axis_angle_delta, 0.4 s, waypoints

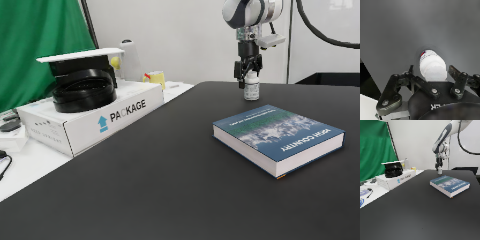R 611 -454 51, 0 0 -100, 24 97 0, 90. Camera 325 425 326, 53 -75 -40, -84 -54 -12

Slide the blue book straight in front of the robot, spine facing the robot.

position: -0.8 0.9 7.4; rotation: -0.75 -0.29 0.59 0.2; gripper: 9.0
